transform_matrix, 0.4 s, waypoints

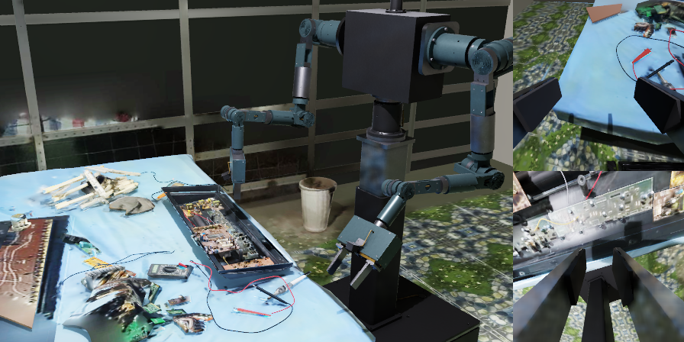R 517 -249 111, 2 -2 -100, -46 -89 0, 27. L 603 411 129, 75 2 -66, 1 -100 -2, 80. Base. Camera 1495 1343 880, -52 -78 -34, -83 56 0
right matrix: 0.885 -0.465 0.021 0.517 -0.464 -0.886 -0.016 -0.249 0.026 0.005 -1.000 0.111; gripper: 0.027
left matrix: 0.661 0.005 0.750 0.603 -0.010 -1.000 0.016 0.411 0.750 -0.018 -0.661 0.129; gripper: 0.080
base: 0.000 0.000 0.000

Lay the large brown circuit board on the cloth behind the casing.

right matrix: 0.885 -0.465 0.022 0.517 -0.465 -0.885 -0.017 -0.249 0.027 0.004 -1.000 0.111; gripper: 0.026
left matrix: 0.662 0.005 0.750 0.603 -0.012 -1.000 0.017 0.411 0.750 -0.020 -0.661 0.129
base: 0.020 0.001 0.033
